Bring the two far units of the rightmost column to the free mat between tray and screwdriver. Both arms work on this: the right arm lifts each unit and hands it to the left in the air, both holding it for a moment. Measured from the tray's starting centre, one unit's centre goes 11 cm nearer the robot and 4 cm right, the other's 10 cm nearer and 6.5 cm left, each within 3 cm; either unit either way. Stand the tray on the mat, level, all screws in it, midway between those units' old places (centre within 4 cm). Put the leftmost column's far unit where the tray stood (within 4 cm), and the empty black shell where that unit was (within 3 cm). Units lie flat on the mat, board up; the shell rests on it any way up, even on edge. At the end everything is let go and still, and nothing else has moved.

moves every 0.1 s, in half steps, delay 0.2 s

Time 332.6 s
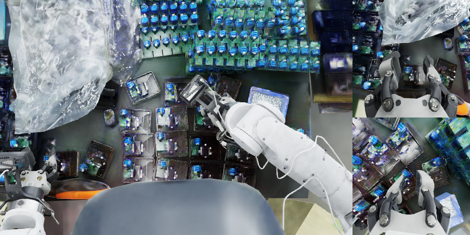C580 R519733302463583541566492575023e604688228 L414722268495552585600500506046e427671138

R430502520496520502500
R428500520496518502500
R430500520496518502500
R430500522494518499500
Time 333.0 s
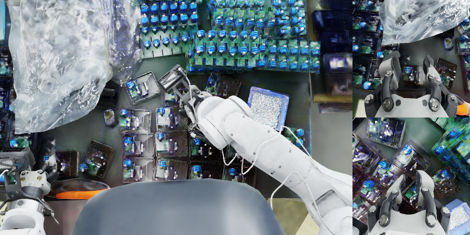C580 R506734306469584544576495564023e589694235 L414722268495552585600500506046e427671138

R430502520494518499500
R430500522496518502500e430490542
R438502519496516502500e440484539
R459500514498510500500
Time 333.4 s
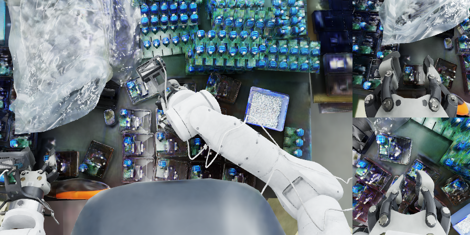C580 R492734310474586544585498553023e574696242 L414722268495552585600500506046e427671138

R465500511498510500500
R469502509498510500500
R467500507498508500500
R475500508498506500500e474486520
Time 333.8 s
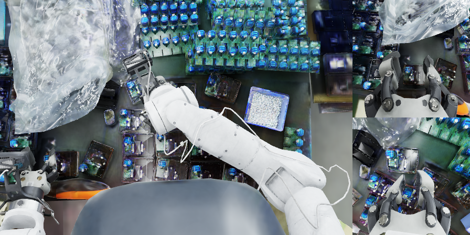C580 R484734313478587545589499546023e565694247 L414722268495552585600500506046e427671138

R484500505e486486519
R487498507500504498500
R486500505
R486500503498504500500
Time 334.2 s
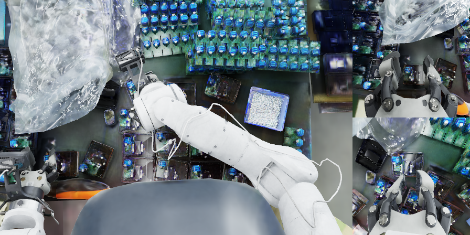C580 R480734315479587545591500542023e560692250 L414722268495552585600500506046e427671138

R488500503
R488498505500504500500
R488498505500504500500
R492500503
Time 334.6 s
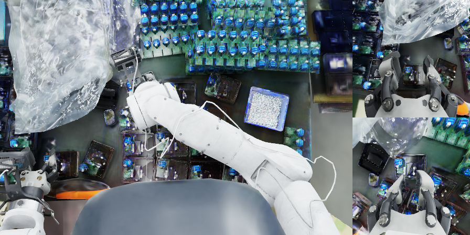C580 R477734315481587545592500540023e557691250 L414722268495552585600500506046e427671138

hold
hold
hold
hold
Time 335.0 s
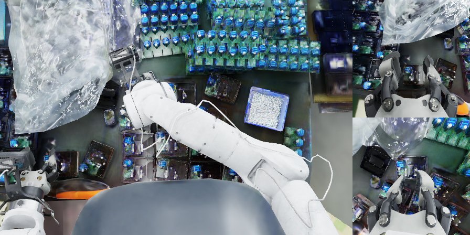C580 R476735316481587545592500539023e556691251 L414722268495552585600500506046e427671138

R498516500500502500527
R498532498500502500527
R501542494498502500518
R501536494
R499530494
